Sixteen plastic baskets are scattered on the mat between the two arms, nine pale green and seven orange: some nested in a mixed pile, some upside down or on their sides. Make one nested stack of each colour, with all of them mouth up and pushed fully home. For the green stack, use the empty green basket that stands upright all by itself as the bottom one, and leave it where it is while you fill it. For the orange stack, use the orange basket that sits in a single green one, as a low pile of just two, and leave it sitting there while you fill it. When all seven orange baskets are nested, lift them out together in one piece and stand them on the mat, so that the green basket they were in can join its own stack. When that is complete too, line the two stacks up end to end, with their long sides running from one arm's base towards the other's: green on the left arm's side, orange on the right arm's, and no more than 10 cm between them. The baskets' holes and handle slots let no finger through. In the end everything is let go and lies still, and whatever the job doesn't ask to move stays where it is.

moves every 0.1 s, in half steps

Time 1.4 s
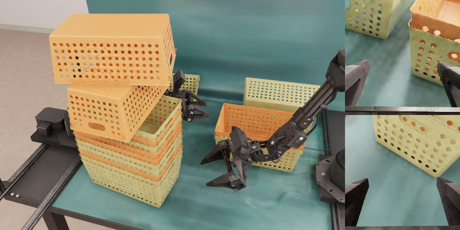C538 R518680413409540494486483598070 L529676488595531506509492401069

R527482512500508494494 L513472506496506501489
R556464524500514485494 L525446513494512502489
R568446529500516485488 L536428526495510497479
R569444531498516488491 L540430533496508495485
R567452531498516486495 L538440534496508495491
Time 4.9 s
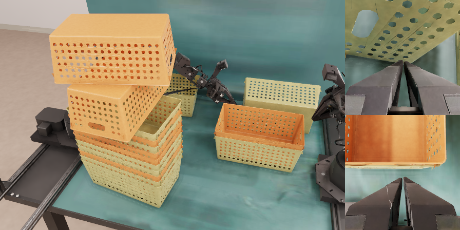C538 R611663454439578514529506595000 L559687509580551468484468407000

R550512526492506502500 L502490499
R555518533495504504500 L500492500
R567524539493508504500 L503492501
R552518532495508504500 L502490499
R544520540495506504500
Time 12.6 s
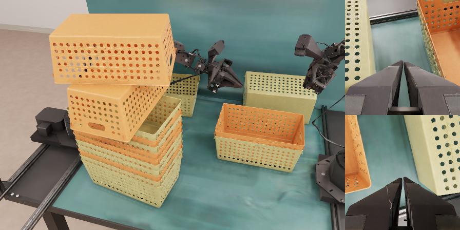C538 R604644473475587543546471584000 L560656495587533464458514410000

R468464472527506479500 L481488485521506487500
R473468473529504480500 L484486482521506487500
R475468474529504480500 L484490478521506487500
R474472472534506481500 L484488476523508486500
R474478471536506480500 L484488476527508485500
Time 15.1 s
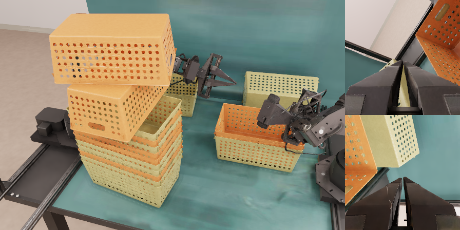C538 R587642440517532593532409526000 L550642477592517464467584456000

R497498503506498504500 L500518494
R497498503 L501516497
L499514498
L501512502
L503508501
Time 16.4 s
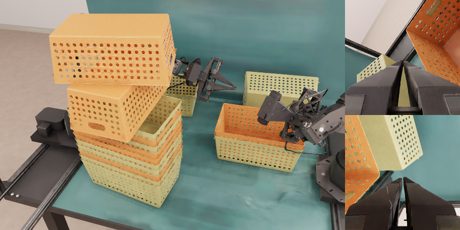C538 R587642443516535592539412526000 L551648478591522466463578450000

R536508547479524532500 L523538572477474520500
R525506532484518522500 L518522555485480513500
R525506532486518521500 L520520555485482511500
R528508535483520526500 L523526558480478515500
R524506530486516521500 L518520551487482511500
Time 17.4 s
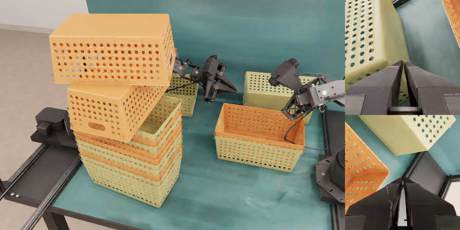C538 R598645456521560577575439528000 L557665500591538485466550420000

R523508526488516523500 L515520548486482509500
R524508524486516523500 L515524554486482509500
R525508526485516526500 L519532559483478512500
R522506522488516521500 L516528551488482508500
R524508522488516521500 L518530555488480508500
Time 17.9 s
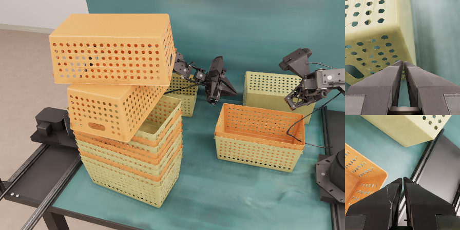C538 R603647461519571568588457521000 L559675509589545493475535410000

R522510522487516525500 L520536557484478509500
R521508521488514523500 L516530551487480506500
R524510522489518525500 L517534553489482506500
R526512523486520530500 L519538553485480507500
R531512526486524536500 L515522541490486503500
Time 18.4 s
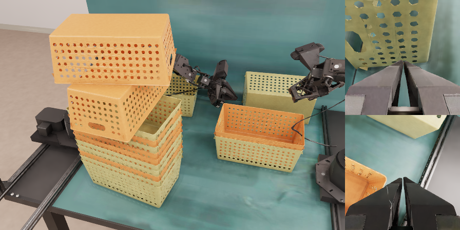C538 R608649466512580559597477511000 L561686518585552499486521403000

R531514526487524538500 L510502526
R529514524487524538500 L507488517
R527514525487526538500 L507484508
R526516523489526539500 L507482508
R524516524491526538500 L507482508
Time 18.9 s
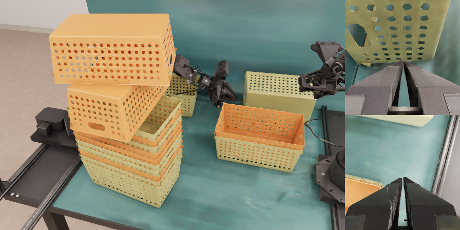C538 R616653471500587549600505492000 L562687520585552500488520403000

R524516524491526538500 L507484508
R525516526491528538500 L502490508
R525518526493528538500 L501490504
R525520526493528538500 L501492502
R525522526494528540500 L501492502
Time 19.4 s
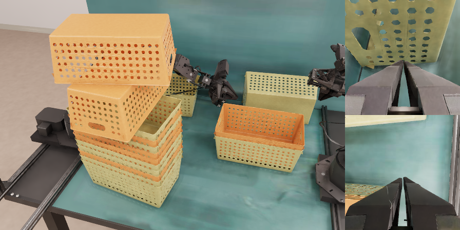C538 R622658475486589544591529470000 L562686521586552501488521403000

R527522527494528540500 L502494499
R527522527496530539500 L502492499
R528522529496528539500 L501494502
R530522528498528540500 L502494499
R532524528498530540500 L500496500
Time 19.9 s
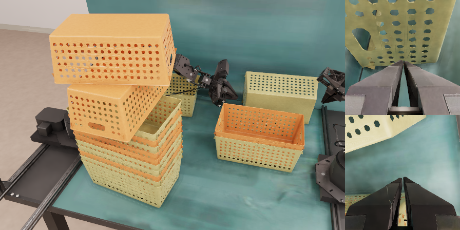C538 R628664479470585543571550450000 L563686521586551501488521403000

R532522528498530540500 L501494502
R530524528498528540500 L500496500
R529524533500528540500 L501494502
R530524535501528542500
R525526538501526542500
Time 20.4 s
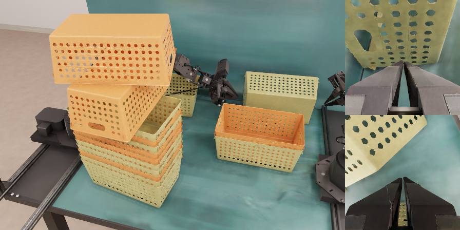C538 R634671484455576547541564436000 L563685521586551501488521403000

R524526541503528541500
R520524544504528539500
R519524546504528539500
R519524546504528539500
R518522549506526538500
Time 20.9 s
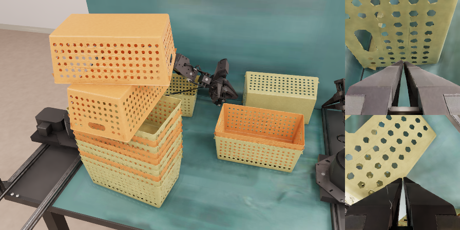C538 R636679492444562555507570429000 L563685521586551501488521403000

R518510536505520523500
R518504536506518519500
R516504537508516518500
R515506535508516518500
R516502531509514514500
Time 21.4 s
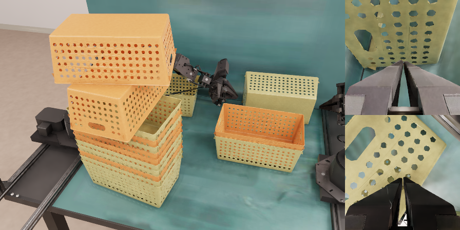C538 R637683496440552561487568428000 L563685521586551501488521403000

R515498529507512510500
R515498527507512510500
R513498527507512510500
R513498527509512508500
R512498525508510506500
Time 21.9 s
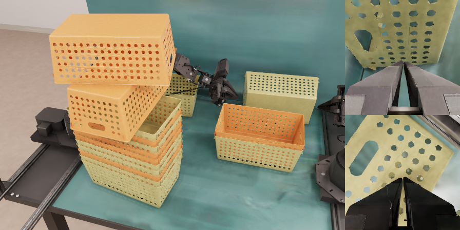C538 R638685500440547565475566429000 L563685521586551501488521403000

R511492522509506503500
R509490516508504499500
R511488513508502498500
R510488512508502498500
R510488512510502497500
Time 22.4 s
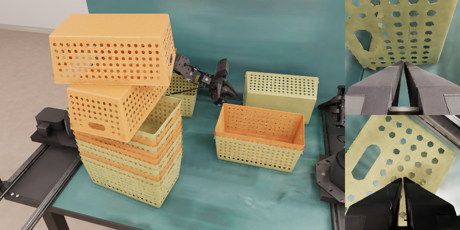C538 R638686501440545566473566430000 L563685521586551501488521403000

R510488512507502496500
R507492510505502496500
R506492506
R506494504
R503494501
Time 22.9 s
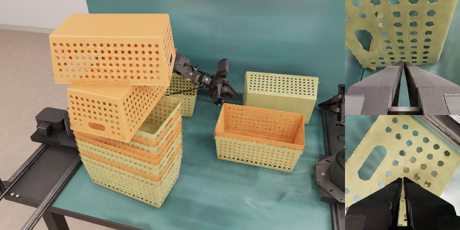C538 R639685502441544568473568432000 L563685521586551501488521403000

R503496501
hold
hold
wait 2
R488498502 L515502495
R474496504501500497500 L530504490501500497500
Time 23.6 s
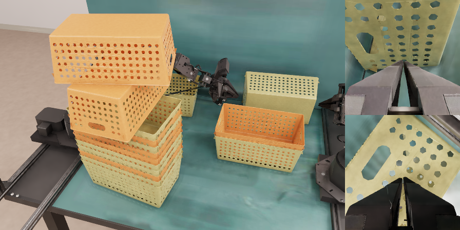C538 R639684502443544569473569433000 L564684521587550501489521403000

R465496503 L538508488
R462498500499498498500 L536524482
R476502497 L524524482
R481504493 L512522486
R489506493 L505522490
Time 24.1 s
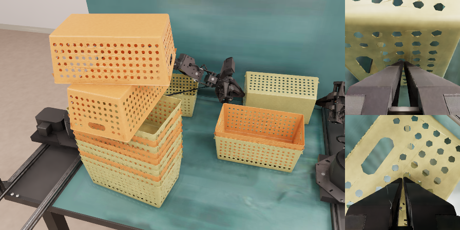C538 R635683504443545569474570434000 L569683520587548502490522403000

R491504492 L502524493
R491506492 L502522493
R491506492 L502520493
R492504494 L501516491
R495502497 L500510494
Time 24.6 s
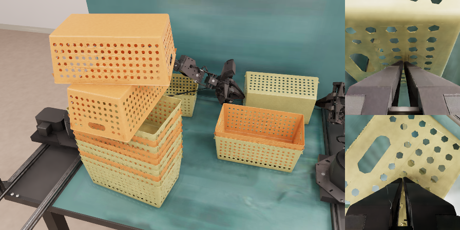C538 R634683503443545569474570433000 L569685519587550501489522403000

R493502498 L505506496
R490502501 L510502497
R477502499499496503500 L515496481501504497500
R470502497501492502500 L517490467501508496500
R458500494501488502500 L520484458500510494500
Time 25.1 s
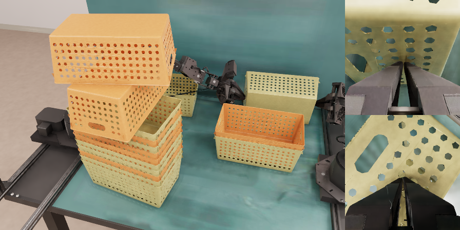C538 R634683503444545569473570433000 L570686520587550502489522403000

R458500494501488502500 L520484456500510494500
R452498494501484502500 L522482449500512494500
R447500492499482503500 L524480444500512494500
R443500493499480503500 L526480437500514494500
R439500492499478503500 L529476434499514492500
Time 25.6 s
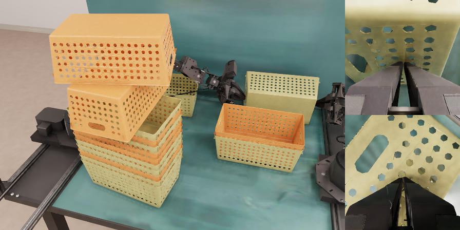C538 R634683503444545570473570434000 L571686520587550502489522403000

R434500492499478504500 L529476428499516492500
R430500491499476504500 L531474425499516490500
R425500490499474504500 L535472418499518490500
R425500490499474504500 L533472418499516490500
R425500488499474504500 L533472418499516490500
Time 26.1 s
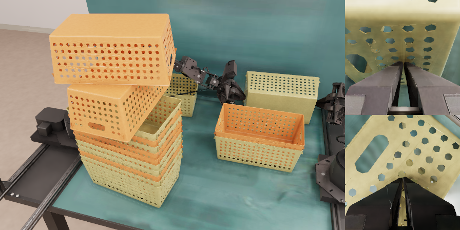C538 R634683503445545570473570434000 L571686520587549501489522403000

R425500490499474504500 L533472418499516490500
R425500488499474504500 L531474419499518492500
R425500490499474504500 L531474419499518492500
R425500488499474504500 L531474421499516492500
R425500488499474504500 L531474419499516492500
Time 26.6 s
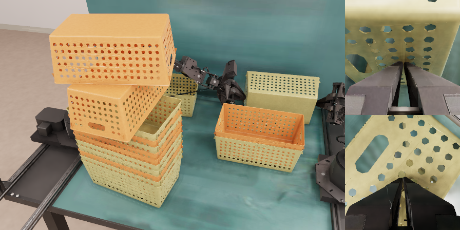C538 R634683503445545570472570434000 L571686520587549501489522403000

R425500488499474504500 L531474419499516492500
R425500490499474504500 L531474419499516492500
R425500490499474504500 L531472419499516490500
R430488485501472508500 L524458419500516487500
R436480478501470510500 L516442417499518484500
R435470475502466512500 L512434414498518482500
R436462476504466513500 L512424412498518480500
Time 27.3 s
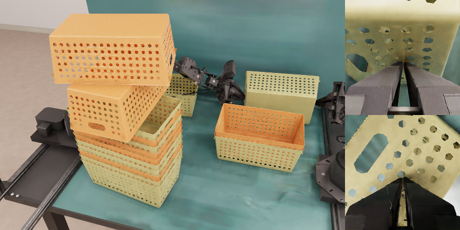C538 R633681501440542568473569433000 L570685519588547501489523403000

R443456478505466515500 L515410409497518476500
R447456477503468516500 L514402407495520472500
R448452475505468515500 L513396403497522470500
R449450472505468517500 L511394404498522467500
R447448471512468517500 L506396406504522465500
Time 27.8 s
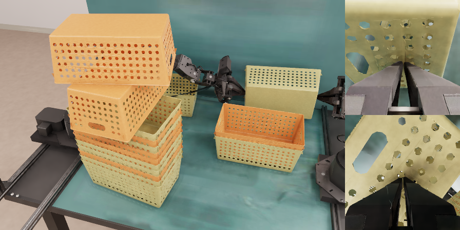C538 R631671498429533562473570433000 L569677516593537498488523403000

R444450470516468516500 L501396405507522464500
R448466477512474511500 L505416410506520473500
R455484483506480506500 L509432417502518480500
R458494488503482503500 L512446420500516485500
R457496489501482504500 L514450418500516487500
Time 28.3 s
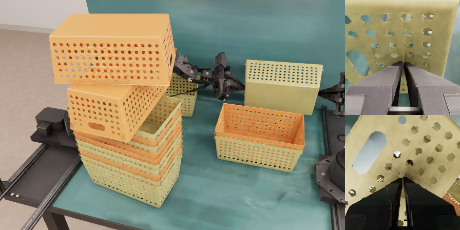C538 R630666496425525561474573437000 L568671515596529496488527404000

R457498489501482502500 L512452420503516489500
R458500488499484503500 L512454419503516489500
R458498488499484504500 L514452418503518489500
R457498491499484504500 L514454418501518489500
R459498490499484503500 L514454418501518489500
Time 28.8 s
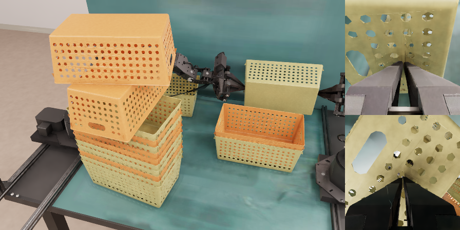C538 R630666496425525561474573437000 L568671515596529496488527404000

R459500490499484503500 L512452420501516489500
R459498490499484503500 L514452420500516487500
R459500490499484503500 L514454420500516487500
R458500488499484503500 L512452420500516487500
R457500489499484504500 L512454420503516489500
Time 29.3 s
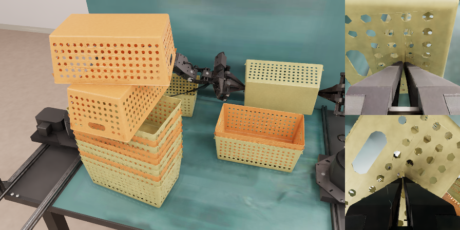C538 R630666496425525561474573437000 L568670515596528496488527404000

R459498490499484503500 L512454420501516489500
R450484480511478507500 L506436412510520480500
R442468470523474512500 L497420404520524471500
R437460461534470514500 L488410397526526462500
R435458454538470515500 L480406393529528459500
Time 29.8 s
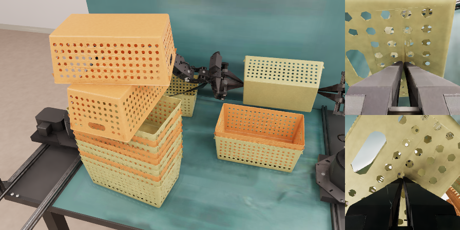C538 R627661493420513558476582448000 L565664513598518494487540409000

R437464453540470513500 L475412388531528461500
R439470454539470511500 L474420385533528464500
R440476456539470511500 L471430381535528466500
R442480458538472509500 L469440382536528468500
R440482456538472507500 L466450387535526470500
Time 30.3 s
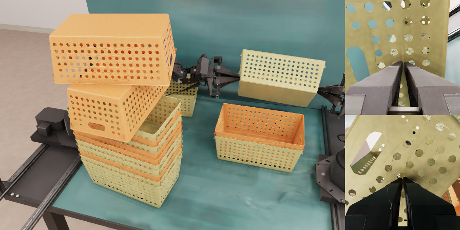C538 R621654485414493550478595476000 L559652503599499485490566426000

R440484456538470507500 L463456392535526472500
R437486455537470505500 L462460395536524474500
R439488454537470505500 L462464395539524477500
R440488456537470503500 L463470392539526479500
R440490458536468501500 L465478396538526482500
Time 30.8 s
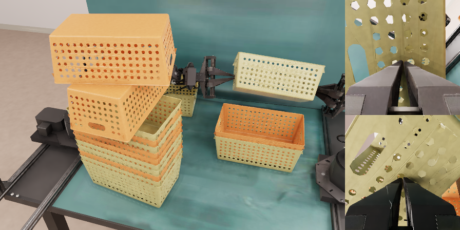C538 R614650479409480535481598506000 L552644492596488473497587451000

R440490456536468501500 L465486396538526482500
R437492455535466499500 L465492396539524483500
R435492456535466499500 L468502399538524488500
R433494454537464497500 L469510403539522490500
R432496450537462497500 L472522412538520494500
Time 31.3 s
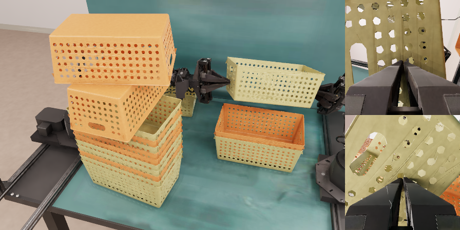C538 R609648474405475519483592534000 L544640474587486453505598481000

R429498449534460495500 L477530428537516497500
R440500456522464497500 L490526468523506501500
R447504458518466496500 L498528501518496503500
R451504459518468496500 L504528520514490504500
R453504458518468496500 L505526528514488504500
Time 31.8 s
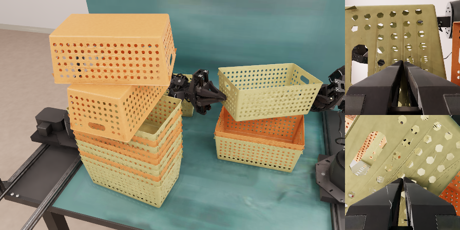C538 R603648470403477503481585549000 L539643456579493439509600501000

R456504460514470498500 L508520533510486505500
R461508464508472498500 L513520548506484506500
R464512467505472496500 L518522555504482505500
R467516470503474497500 L517524560502480506500
R467518470503474497500 L519524561500480506500
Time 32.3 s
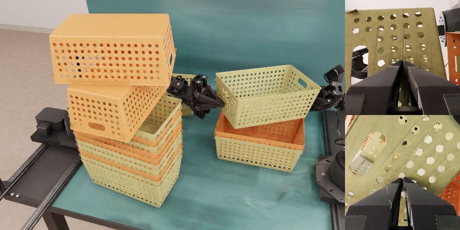C538 R600650468402480494480581554000 L537646451577498436510599508000

R468520472501474497500 L519528561500480506500
R470516472499476498500 L523526564498480507500
R471510476499480498500 L524524568496480508500
R474506477497482499500 L524520570496478508500
R474506477497484499500 L523518572496478506500
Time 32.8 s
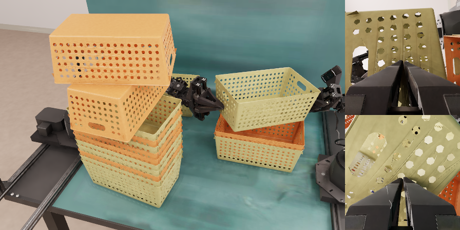C538 R600651467402481490479581555000 L537647450576499435510599510000

R474504477498484501500 L523518572496478506500
R474504477498484501500 L525516572494478506500
R474504477496484501500 L526516574494478508500
R474502477496484501500 L526516574494478508500
R476502476496484501500 L525516572494478508500
R476520478497480499500 L526536574494478506500
R476538476499476496500 L526558574494478506500
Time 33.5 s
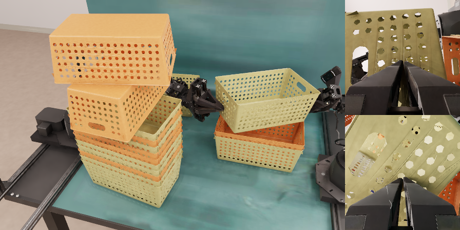C538 R600653467402482489479580556000 L537649449576499435511599511000

R476544478498474494500 L526566576494478506500
R476540478498476494500 L527562578492478507500
R476526478497480497500 L525540578492478507500
R474514479496482499500 L524524581494476506500
R482506485496488499500 L517508566496480506500
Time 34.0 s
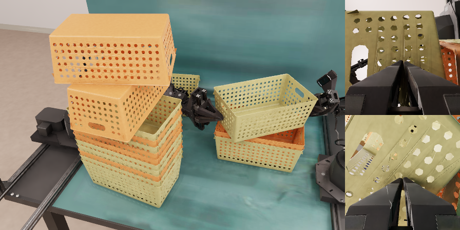C538 R599658467402485484478581555000 L537657449575499434510599510000

R488502489497490499500 L508504550496484506500
R494498496497494499500 L498500534496490508500
R500494500498498501500 L492496519496494508500
R518486505 L476486516497494505500
R532480507 L462482512497496503500
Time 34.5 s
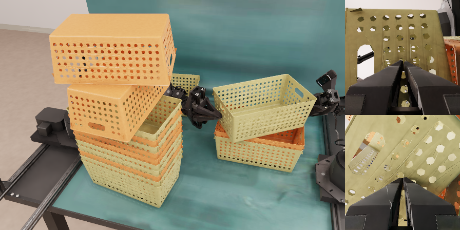C538 R600657467403485482477581554000 L535656450576501435507599510000

R532482509 L464484507
R521458508 L477466507
R512432505 L487440506
R508446504 L492454507
R506472506 L494478506
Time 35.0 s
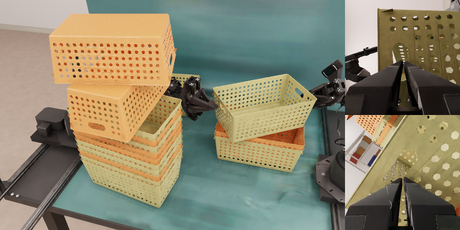C538 R603648467403485481477581554000 L531647450576501436507599510000

R506492506 L497496505
R506496506 L500498506
R506496506 L499500504
R506496506 L499500504
R504498505 L500498506
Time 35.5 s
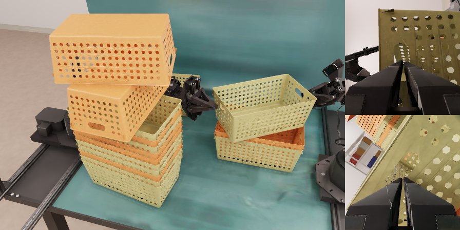C538 R603648468403484482477581554000 L531647450576501436506599509000

R503500503 L499500504
L499500504
hold
L499502503
hold
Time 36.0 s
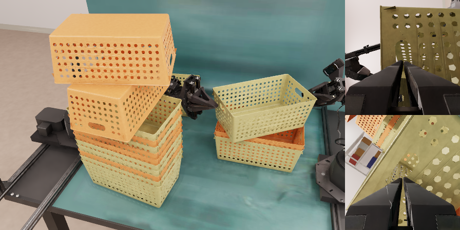C538 R604648468403485482477581554000 L531647451577501436506599509000

L498504501
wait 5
R510490505508498493514 L482494523497500497500
R521480512517500488507 L462486546494500494500
R520480510518500490500 L466484544494498494500
R517476507519500488500 L468476550493498492500
R517474507522500484505 L464472551491498492500
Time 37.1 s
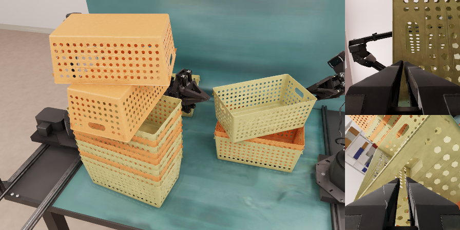C538 R607644470402493481483576562006 L525643460578495437510599504000

R519468508526500483505 L460464559491498492500
R515476508519500488500 L472474545494498494500
R509476503520498489507 L481468540494496496500
R504472501523498486507 L485454538492496494500
R504468501525498486500 L486440549489494493500
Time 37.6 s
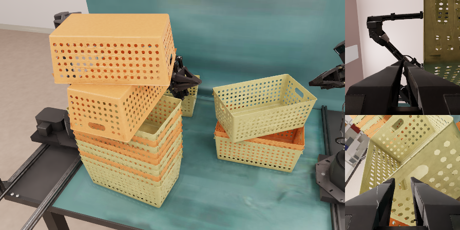C538 R610638471402506480489567574015 L519634471579487440515599498000

R503476501520498489500 L491458538492494496500
R497476499520498489507 L495452531494494496500
R494472494523496486507 L498440528492492496500
R491466490529496485500 L500426532492490494500
R490476495522496489500 L504442526494492496500
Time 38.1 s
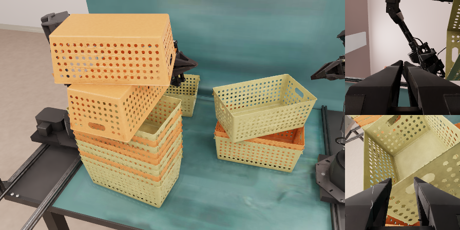C538 R610633470403517481494556583022 L517621477582481445518598492000

R484478490522494489507 L503438524494490496500
R476476485524490488507 L505430523492490496500
R472472479527488487500 L504414526492488494500
R478480484522492491500 L505436522494490496500
R476484483522492491507 L504436520492488496500
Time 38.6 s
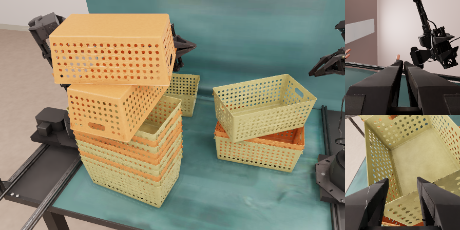C538 R606628466406528479493544590029 L516608481584476452521597488000

R468486479524492490507 L504428518491488497500
R462484472525488488505 L504414520490486495500
R471488480520490491500 L504436513494490496500
R469492476518490492506 L503434510492490496500
R464492474522490491506 L501426508491490497500
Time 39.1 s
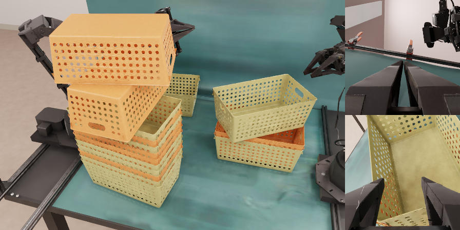C538 R600625461410539479490530595039 L515593485588471462524596484000

R458492467526488490500 L500412506490490495500
R467496477518490492500 L502434506492492496500
R469500474517490495500 L499434503492490496500
R466500471518490492500 L496428501491490497500
R459498465522488491500 L493414498488488495500
